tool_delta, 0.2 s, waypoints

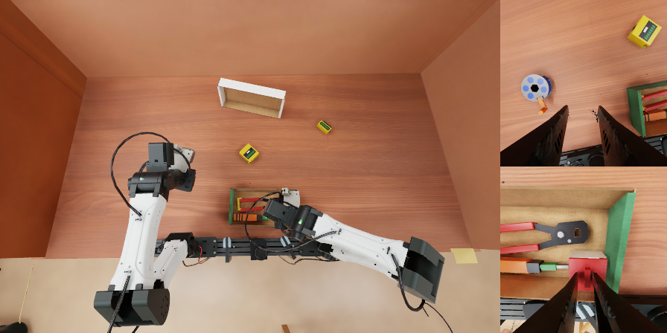R 126 822 66, -3 98 18, 100 3 -1, 21. L -217 728 193, 7 94 33, 97 1 -24, 41. Camera 878, 0 95 30, 100 0 0

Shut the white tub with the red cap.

R504501488499500501501 L500500500500500500499
